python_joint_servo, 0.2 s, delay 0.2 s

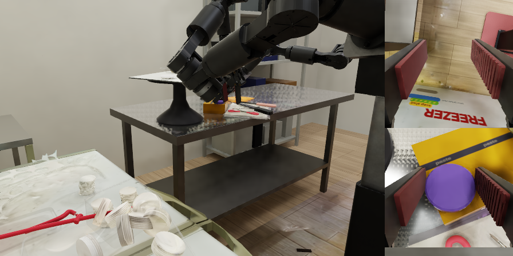R joints -39 80 94 -50 20 55 0, 835 -153 69, 65 20 -74, 29 -96 0, 54. L joints 22 79 -63 -88 -60 112 5, 454 134 170, 4 -23 -97, -98 -17 0, 49. Camera -324 926 394, 75 -59 -29, -62 -79 -1
right.servo_j([-0.681, 1.390, 1.633, -0.880, 0.350, 0.958, -0.005])
right.gripper.move(0.054)
left.servo_j([0.377, 1.387, -1.102, -1.544, -1.050, 1.962, 0.086])
left.gripper.move(0.049)

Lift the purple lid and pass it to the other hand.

right.servo_j([-0.757, 1.356, 1.629, -1.153, 0.356, 1.150, 0.072])
right.gripper.move(0.013)
left.gripper.move(0.050)
